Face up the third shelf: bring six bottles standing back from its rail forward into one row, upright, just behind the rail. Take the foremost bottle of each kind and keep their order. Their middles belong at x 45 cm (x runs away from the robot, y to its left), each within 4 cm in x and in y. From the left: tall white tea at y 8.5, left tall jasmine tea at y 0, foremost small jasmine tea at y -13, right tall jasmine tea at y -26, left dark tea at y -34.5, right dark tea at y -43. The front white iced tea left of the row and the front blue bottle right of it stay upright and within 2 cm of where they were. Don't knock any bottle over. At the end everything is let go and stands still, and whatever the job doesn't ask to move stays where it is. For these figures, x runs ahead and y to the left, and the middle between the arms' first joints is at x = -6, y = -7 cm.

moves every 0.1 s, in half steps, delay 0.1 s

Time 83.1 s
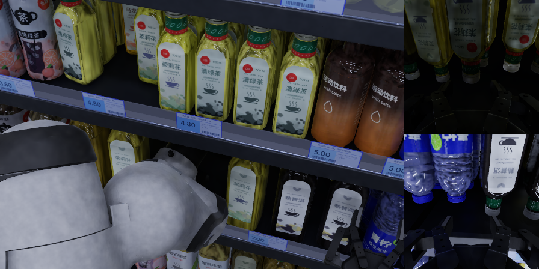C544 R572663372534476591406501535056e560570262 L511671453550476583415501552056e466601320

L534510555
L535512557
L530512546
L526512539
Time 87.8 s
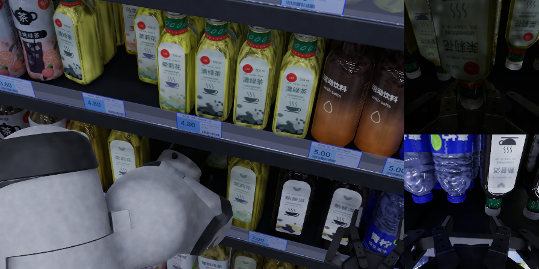C544 R572663372534476591406501535056e560570262 L511670449549474584414501550033e466600316

L462490440498490501490
L461492430496492502490
L460494422496492502490
L466494434498494501490
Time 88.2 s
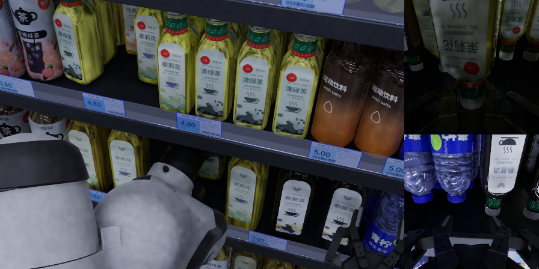C544 R572663372534476591406501535056e560570262 L506669441545475585412501547033e465596309

L463494424
L462494421497500503490
L466494434
L466494434496504502490
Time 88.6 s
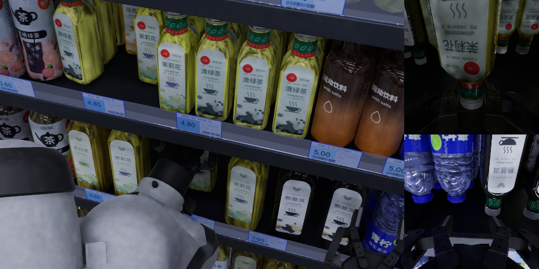C544 R572663372534476591406501535056e560570262 L501669431545475586411500546033e463592303

L468494440497506499490
L472494449497506499490
L477496453497508497490
L479498459497510497490
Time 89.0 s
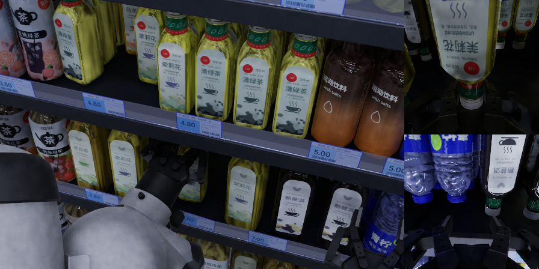C544 R572663372534476591406501535056e560570262 L497668425547476585412499548033e461588299

L487498466497510497490
L492504473497510497490
L496510476495508498490
L500518480495508498490
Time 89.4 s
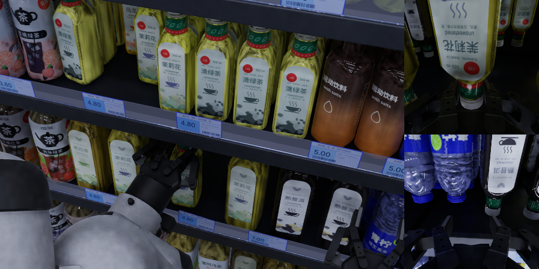C544 R572663372534476591406501535056e560570262 L494667422548475584413499550033e460588297

L503522483493508499490
L505520487495506498490
L507520490496506500490
L506520493494506501490
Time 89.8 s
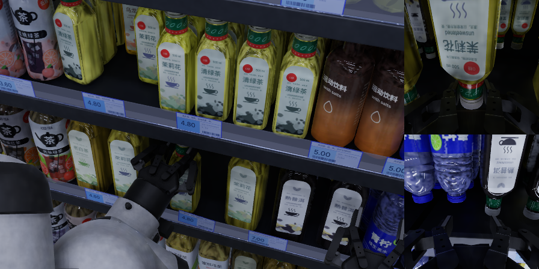C544 R572663372534476591406501535056e560570262 L494669420549477584414500550033e460588296

L505518496496506500490
L505518496496506500490
L505518496496506500490
L505518496496506500490
L505518496496506500490
L505518496496504500490
L503518497496504500490
L503518497
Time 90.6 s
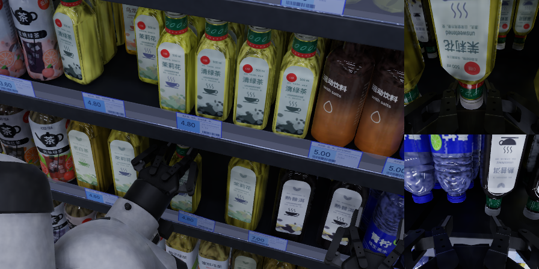C544 R572663372534476591406501535056e560570262 L494669420550476583414500552033e460588297

L503518497
L503518497
L503518497
L503516497
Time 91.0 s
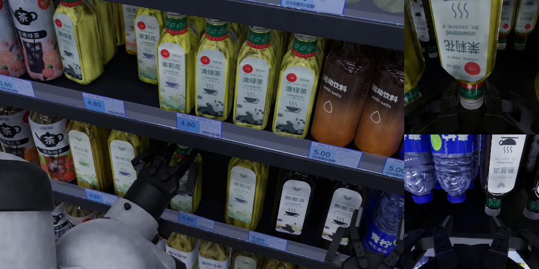C544 R572663372534476591406501535056e560570262 L494669420550476583415501552033e460588297

L503512497496500502523
L503508497498500501523
L503504497498500501523
L500496500500500500516
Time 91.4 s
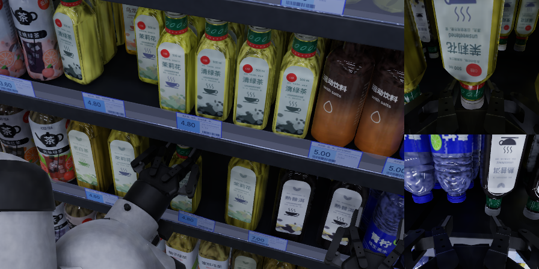C544 R572663372534476591406501535056e560570262 L495671419551477583415502553049e460588297

L490488492503498501507
L480486480
L464484455
L453480431
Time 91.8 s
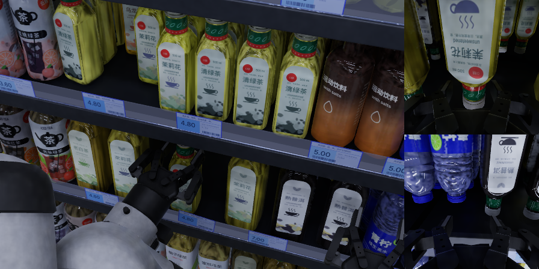C544 R572663372534476591406501535056e560570262 L494672418552478582416501554056e459588295

L453476431
L452474429
L455472439503494497500
L456472447503494497500
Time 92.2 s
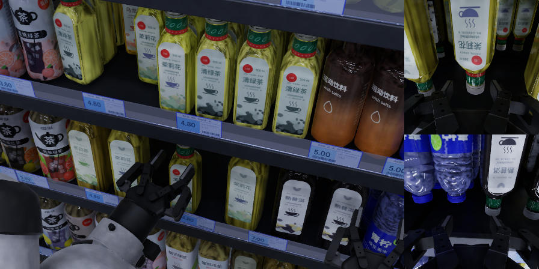C544 R572663372534476591406501535056e560570262 L489672408553478582416501555056e457586290

L461472458503494497500
L466472465504492498500
L469474470504492498500
L473476475504492498500
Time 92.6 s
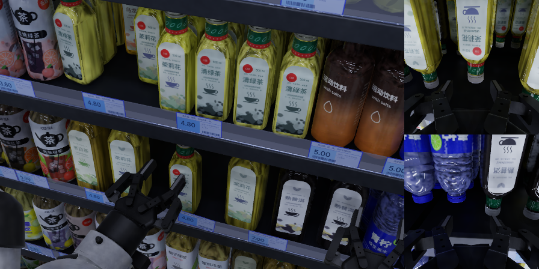C544 R572663372534476591406501535056e560570262 L485671402553478582416501555056e455583287

L474476477504492498500
L479478483504494498500
L479478483504494500500
L477478484504494500500
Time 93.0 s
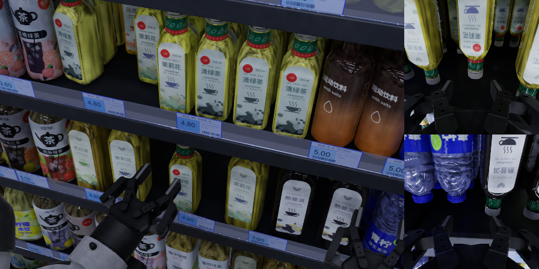C544 R572663372534476591406501535056e560570262 L484671400553478582416502555056e453582286

L476478482504492500500
L479478483504492498500
L483480488504492498500
L485480491504494500500
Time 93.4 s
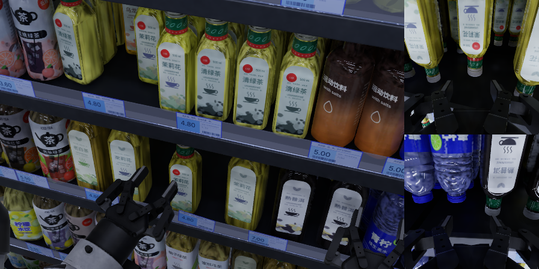C544 R572663372534476591406501535056e560570262 L483671398553478582416502555056e453581285

L487480495504494500500
L488480497504494500500
L488480497504494500500
L489482496504494500500
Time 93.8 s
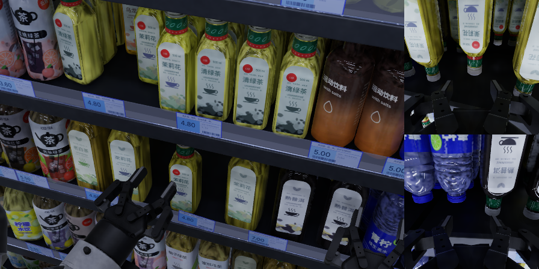C544 R572663372534476591406501535056e560570262 L482670398552478582416502554056e452580285

L495486498504494500500
L498490501
L502494504
L501496506
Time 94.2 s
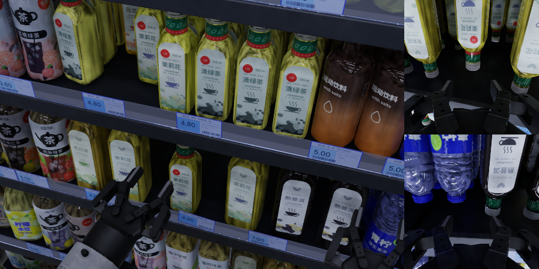C544 R572663372534476591406501535056e560570262 L481668397551476583415501552056e451580284

L500498504
hold
hold
L502504499
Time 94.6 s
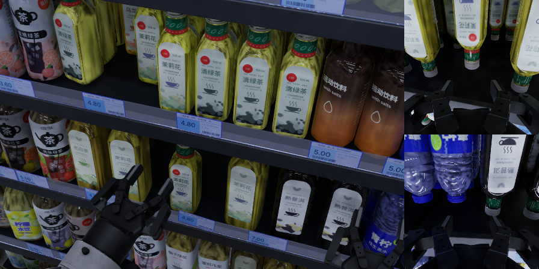C544 R572663372534476591406501535056e560570262 L481667397550476583415501552056e451579284

L502504499
L502504499
L502504499
L503504501
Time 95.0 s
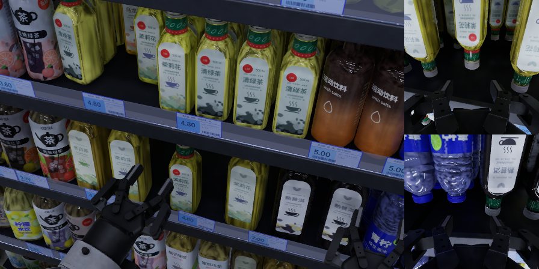C544 R572663372534476591406501535056e560570262 L481667397550476583415501552056e451579284

L502504499
L502504499
L503504501
L501504502
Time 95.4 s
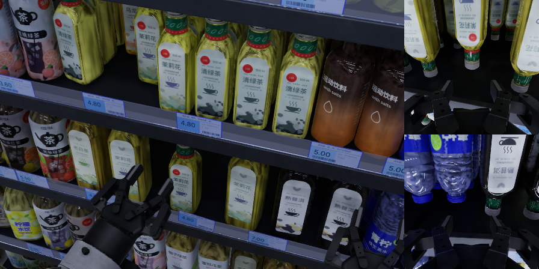C544 R572663372534476591406501535056e560570262 L481667397550476583415501552056e451579284

L501504502
L501504502
hold
hold
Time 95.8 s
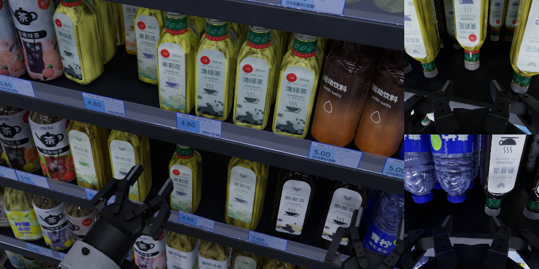C544 R572663372534476591406501535056e560570262 L481668397550476583415501552056e451579284

hold
hold
hold
hold
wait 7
done
